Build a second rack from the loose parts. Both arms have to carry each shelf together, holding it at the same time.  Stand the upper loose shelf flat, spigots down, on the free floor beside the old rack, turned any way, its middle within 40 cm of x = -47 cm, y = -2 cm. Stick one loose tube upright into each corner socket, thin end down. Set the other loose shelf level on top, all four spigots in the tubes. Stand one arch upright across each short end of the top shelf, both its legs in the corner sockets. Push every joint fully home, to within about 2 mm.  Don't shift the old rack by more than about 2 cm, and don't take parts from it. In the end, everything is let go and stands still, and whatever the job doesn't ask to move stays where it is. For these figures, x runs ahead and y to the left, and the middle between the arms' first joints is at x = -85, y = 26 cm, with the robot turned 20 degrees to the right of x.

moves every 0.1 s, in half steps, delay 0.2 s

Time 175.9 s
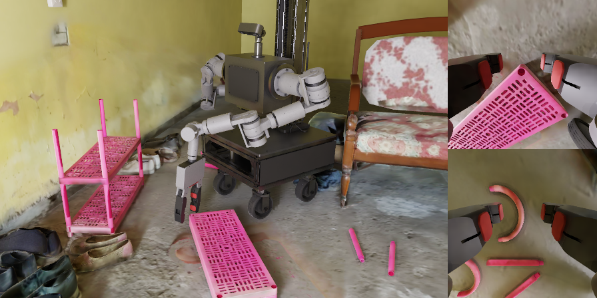C520 R573735890526596506526499403106e476633886 L457742679489599502552504585106e531614653

hold
hold
L503490499500506500500e499496491
L503458497498520499500e497482472
L505426491498536499500e495464452
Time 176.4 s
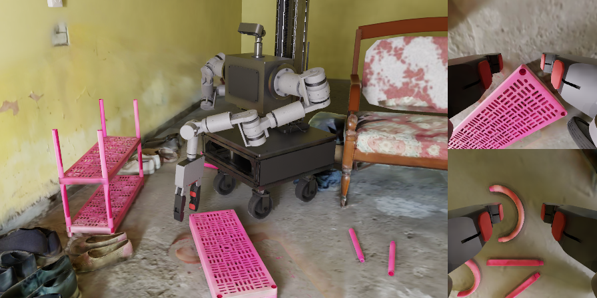C520 R573735890526596506526499403106e476633886 L457740679489599502553504584106e531613652

L505404485495544503500e496454440
L509408480493540502500e499456445
L507436485495528503500e500468466
L502472492497510501500e501486485
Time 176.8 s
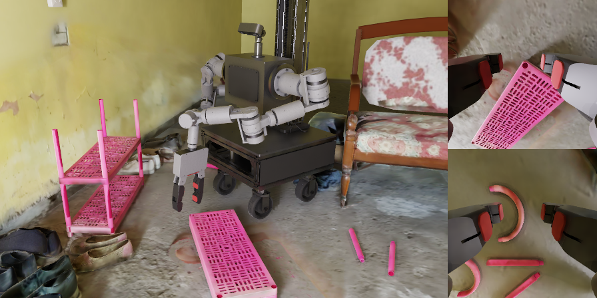C520 R573735890526596506526499403106e476633886 L458725678489599502573506568106e530607644

L501494496
L500500500
hold
hold
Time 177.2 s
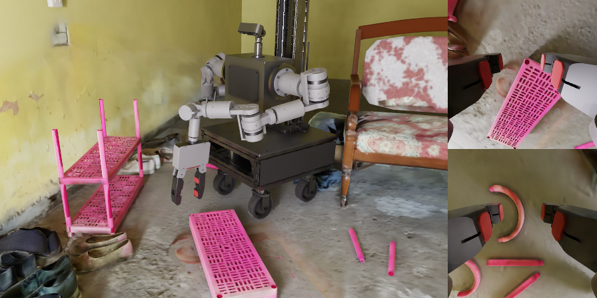C520 R573735890526596506526499403106e476633886 L459719676488599502578508561106e530603640

Le501500498
L501502496500504500500e501500498
L499502489e502500494
L499502483498508499500e502498492
L500502479498510499500e502498492
L502502473496512499500e504498487
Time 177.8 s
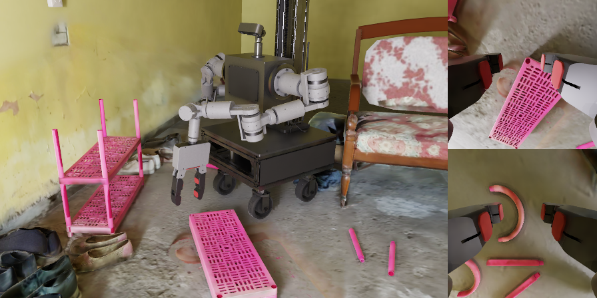C520 R573735890526596506526499403106e476633886 L459719675489599501580508559106e530603639

L502504467496514501500e505496485
L502504463496516501500e506496481
L502504454496518499500e506496481
L503504453494520498500e506496481
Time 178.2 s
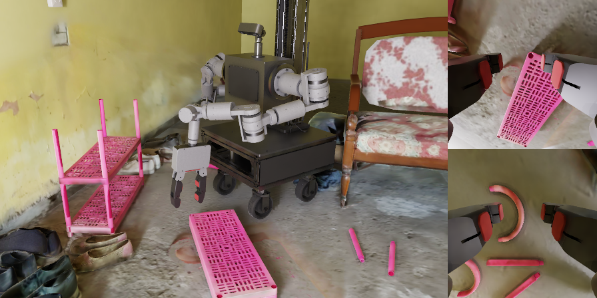C520 R573735890526596506526499403106e476633886 L460720669489599500585509552106e531603637

L505504451494520498500e507494479
L505504445494522498500e509494473
L507504441494526498500e511494472
L509504440494526498500e512494470
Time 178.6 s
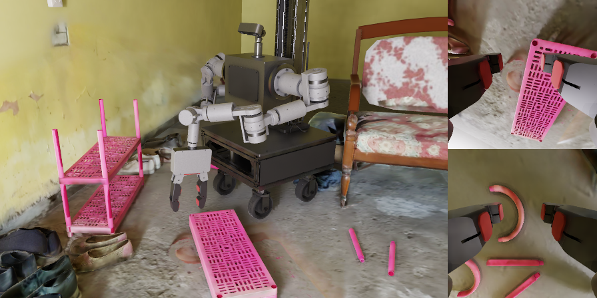C520 R573735890526596506526499403106e476633886 L461721659490600498592510537106e533602632

L510504436494526498500e514492469
L513504433494528498500e514492469
L515504429493530496500e514492469
L517504428493532496500e513490473
